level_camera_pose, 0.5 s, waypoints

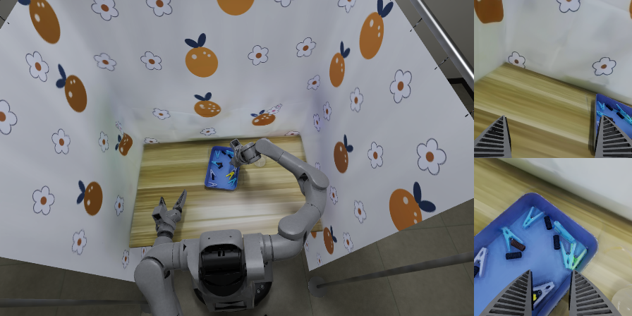R -26 1303 701, -22 91 36, 84 -2 55, 51. L -333 1232 468, -4 40 91, 94 -31 18, 119. Camera 1385, -1 88 48, 100 1 0
R493826425478591536584498555051 L417808367496540591594469518119

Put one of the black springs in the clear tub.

R475831424494599510576498565036
